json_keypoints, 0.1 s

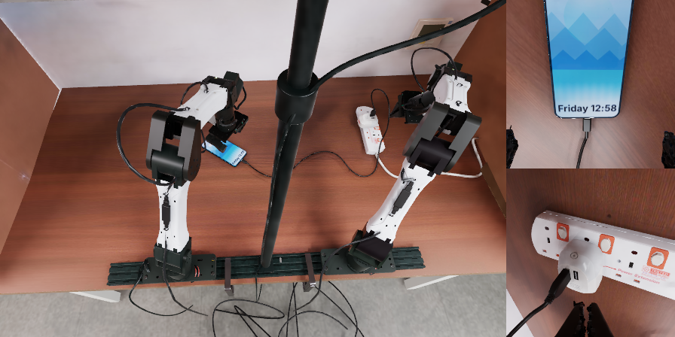R 450 -446 121, 39 26 -89, -92 0 -40, 0. L 395 105 96, 7 -3 -100, 80 -60 7, 87. Camera -174 41 881, 50 -1 -87, -4 -100 -1
{"right": {"points": [403.5, -476.6, 227.3, 459.2, -445.9, 125.1, 440.9, -445.9, 117.0]}, "left": {"points": [387.0, 108.8, 215.6, 437.8, 73.4, 99.7, 352.3, 137.3, 92.1]}}

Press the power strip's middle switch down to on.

{"right": {"points": [403.5, -476.9, 224.5, 458.5, -445.9, 122.0, 440.1, -445.9, 114.1]}, "left": {"points": [380.1, 107.5, 244.9, 438.4, 70.0, 133.1, 352.3, 133.6, 119.0]}}
